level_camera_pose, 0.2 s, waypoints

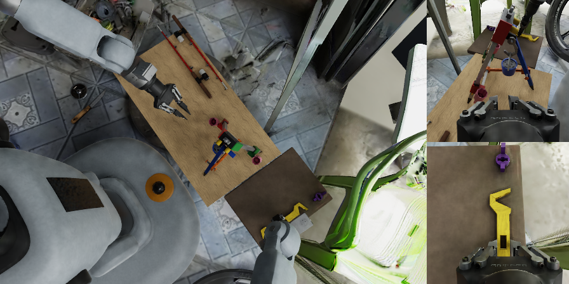R 255 1251 -22, 21 97 15, 57 0 -82, 22. L -82 1073 320, 60 70 -39, -54 0 -84, 19. Camera 1424, 0 98 21, 100 0 0
R564813245521597515557500418022 L479768330560570461446500416019

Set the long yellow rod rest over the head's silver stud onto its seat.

R564813245521597515557500418000 L477767334563567460446499416020
